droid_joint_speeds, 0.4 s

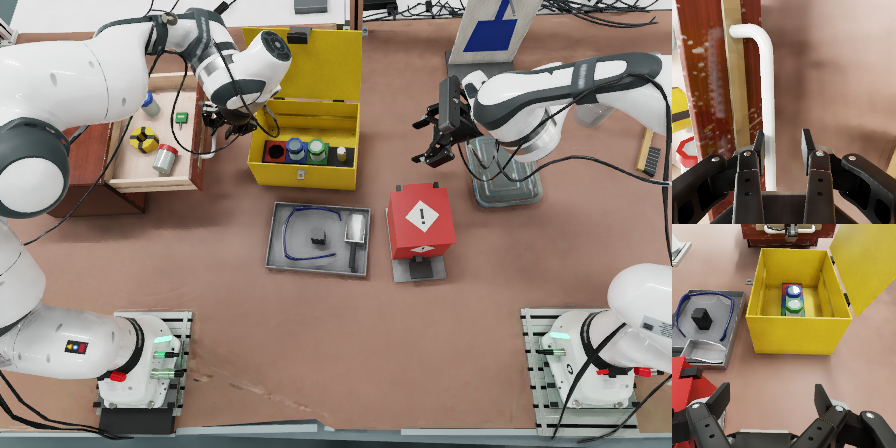R joints -41 31 76 -138 44 170 -102, 455 -149 171, 7 70 -71, 99 -10 0, 88. L joints -8 29 -27 -106 41 103 -56, 521 339 144, 0 57 -82, 1 -82 -57, 34. Camera -39 5 1038, 32 4 -95, -1 -100 -5

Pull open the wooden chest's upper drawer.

[0.00, 0.00, 0.00, 0.00, 0.00, 0.00, 0.00, 0.01, -0.01, 0.00, 0.01, 0.01, 0.00, -0.01, 0.01, 0.62]
